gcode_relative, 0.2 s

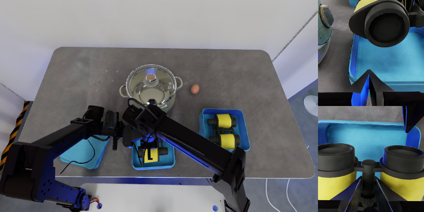R 231 47 125, 0 7 -100, 100 9 0, 17. L 284 127 69, 7 -87 -48, -100 -9 2, 0. Camera 50 11 795, 46 0 -89, 3 -100 2

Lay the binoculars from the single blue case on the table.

T1 G91 G1 X0.8 Y-25.2 Z11.9 A-0.6 B0.2 C-0.9 S0.0
T2 G91 G1 X-1.4 Y-2.0 Z9.5 A0.1 B0.0 C0.0 S0.0
